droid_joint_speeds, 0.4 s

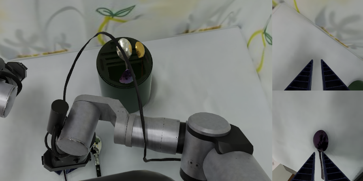R joints -55 -11 62 -77 -63 69 -28, 242 125 17, -15 39 -91, 1 -92 -39, 19. L joints -37 26 -16 -96 16 88 25, 507 212 118, 51 9 -85, 53 -82 23, 21. Camera 134 -59 878, 34 -7 -94, -19 -98 1

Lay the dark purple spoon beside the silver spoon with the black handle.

[-0.13, -0.21, -0.15, -0.50, -0.12, 0.32, 0.28, 0.81, 0.00, 0.00, 0.00, 0.00, 0.00, 0.00, 0.00, 0.80]
